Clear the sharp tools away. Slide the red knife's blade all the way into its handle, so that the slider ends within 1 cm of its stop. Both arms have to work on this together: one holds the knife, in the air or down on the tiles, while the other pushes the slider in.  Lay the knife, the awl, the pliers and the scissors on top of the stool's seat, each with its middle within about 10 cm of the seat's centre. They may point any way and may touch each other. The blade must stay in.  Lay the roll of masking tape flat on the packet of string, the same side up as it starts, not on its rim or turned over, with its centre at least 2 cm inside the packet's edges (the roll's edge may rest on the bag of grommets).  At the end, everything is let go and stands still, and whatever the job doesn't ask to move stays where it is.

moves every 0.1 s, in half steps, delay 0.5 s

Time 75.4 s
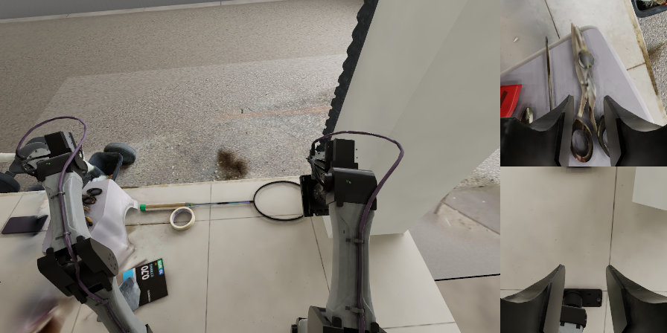C550 R542648332492588546599503512042 L356665361430568523528496596030

L505518520
L505520520
L505518520
L505520520
L505520520
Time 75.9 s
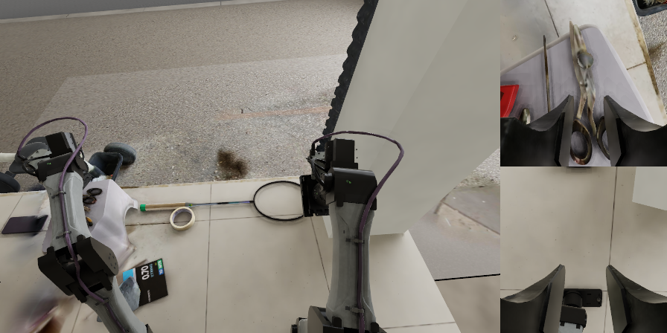C550 R542648332492588546599503512042 L356666361431568522528496596030

L505520520
L505520520
L503500519510504502500
L503480519520502509500
L512440519529504515500
L520388517540504522500
L569392521529522509500
L615410520516538496500
L654456519498552483500
L674496512485560476500
L677526502473562475500
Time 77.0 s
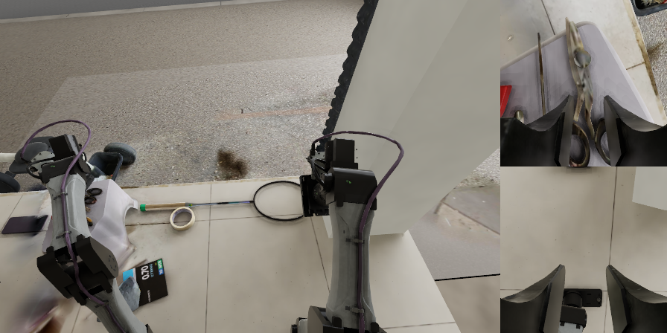C550 R542648332492588546599503512042 L357667362430567525528494596030

L674538495469562474500
L667556490465562477505
L661570488462562478505
L655590491462562480500
L652608492463564483500
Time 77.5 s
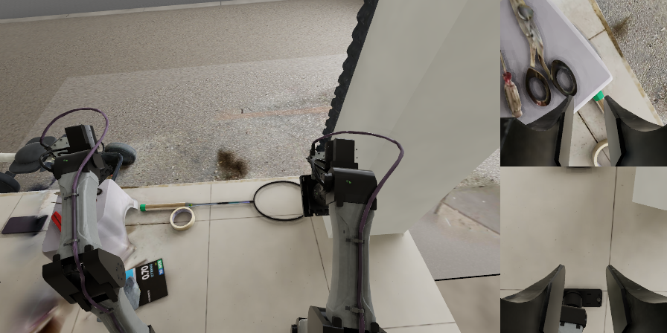C550 R542648332492588546599503512042 L379659367442570543549488586030

L649624496462564487500
L646630499461564490500
L624626508469558492500
L601622508475554494500
L566618506484536496500
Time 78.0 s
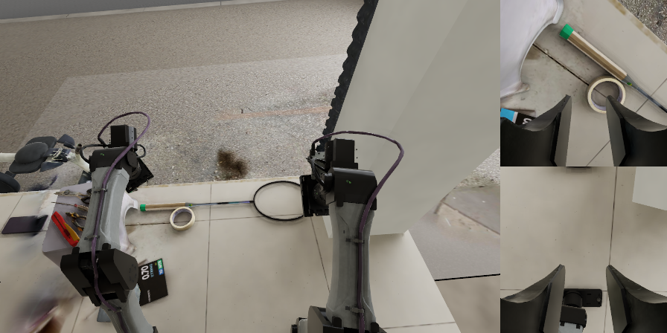C550 R542648332492588546599503512042 L411668368469584545577495564035

L545612509493522496500
L530598512499512496500
L521584515503508497500
L517556516505508497500
L515536514505508497500
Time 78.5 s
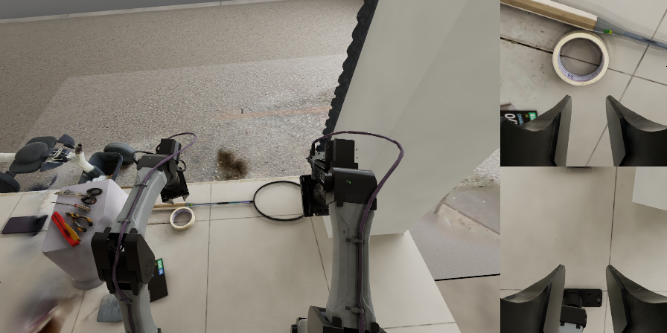C550 R542648332492588546599503512042 L435689366487594532594502534035

L514524512503508497500
L513522505500506498500
L513522499499506498500
L511524497497506497500
L513524497497506497500
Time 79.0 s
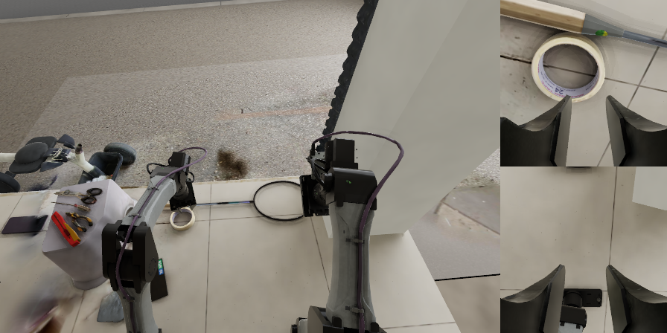C550 R542648332492588546599503512042 L438703366488595530595502530035

L511522497497506497500
L511522497497506497500
L511524497497506497500
L511524497497506497500
L511524497497506497500
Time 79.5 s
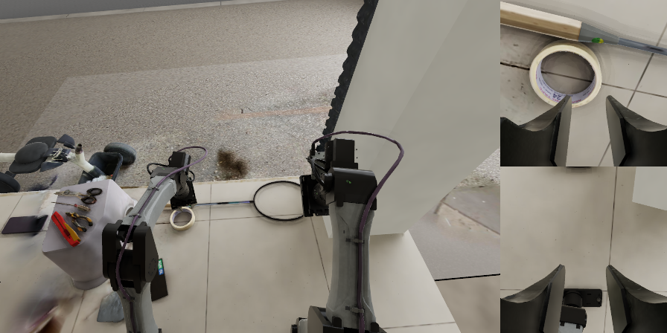C550 R542648332492588546599503512042 L438703368488594533595502530035

L512524495497506497500
L512524495497506497500
L511520497496506499500
L511514499496506499500
L509514498498506500500
L508512500
L508512500
L508512500
L508512500
L508512500
L509512498
L508512500
L507512498
L505512497
L505512497
L510526500
L516538502497504497500
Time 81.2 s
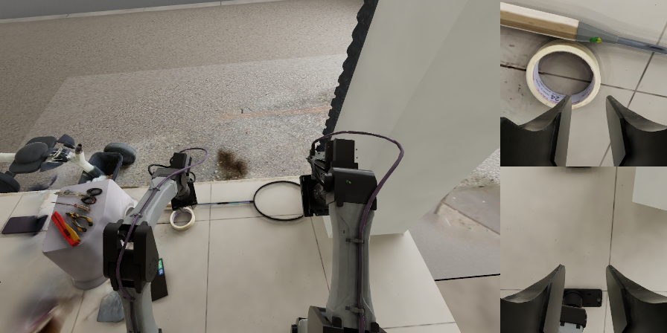C550 R542648332492588546599503512042 L439705368489594532596501528035

L519552505495504497500
L519558505495504497500
L515556506497504497500
L513550505
L509544504
L507542504
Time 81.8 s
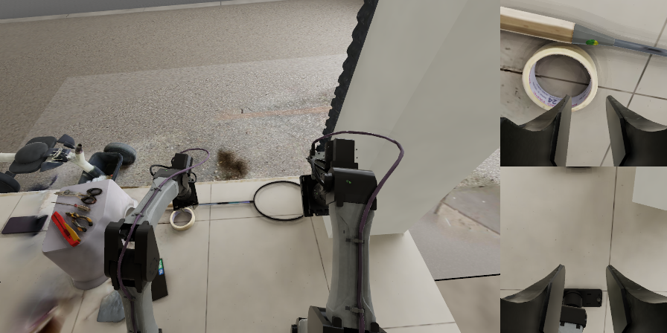C550 R542648332492588546599503512042 L440706368489594532596501527035

L506542501499500498500
L506542499
L504532499499500498465
L502522499498500500465
L500494500500500498482
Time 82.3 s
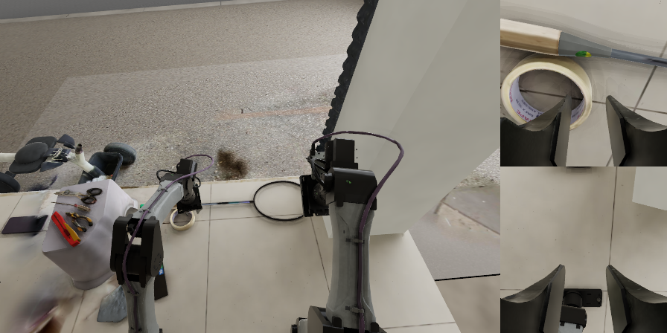C550 R542648332492588546599503512042 L442715369490595531596501526035

L500472502502500499491
L500440502504500499491
L499408504508498500491
L499394504511498499491
L500392502511498499491
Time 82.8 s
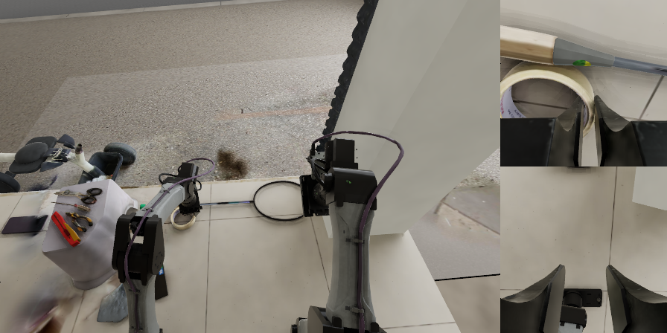C550 R542648332492588546599503512042 L442719369490595530597501526010

L500410498509498498491
L499428496508498500491
L499446494
L499452494
L499452496506498499491
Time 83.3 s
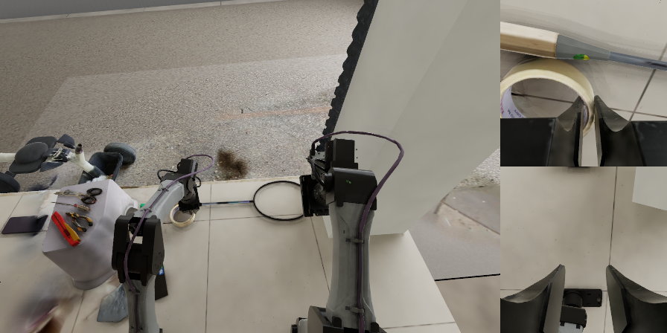C550 R542648332492588546599503512042 L442714370491595531597501526010

L499452498506498499491
L500452498508498500491
L500450500509498498491
L500450500509498498491
L500450500509498498491
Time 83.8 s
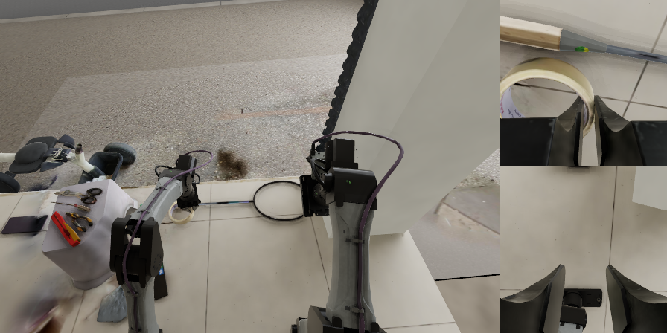C550 R542648332492588546599503512042 L442710370491595531597501526010

L500450500509498498491
L500450500509498498491
L500450500509498498491
L500450500509498498491
L500454500509498498491
L500466502506500499491
L500484502
hold
L500504500
L500504500
L500504502
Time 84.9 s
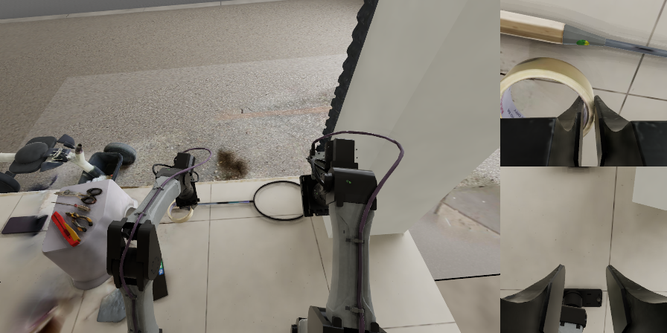C550 R542648332492588546599503512042 L442705369491594534596500526010

L500504502
L500504502
L500504502
L500504502
L488506481500498500491
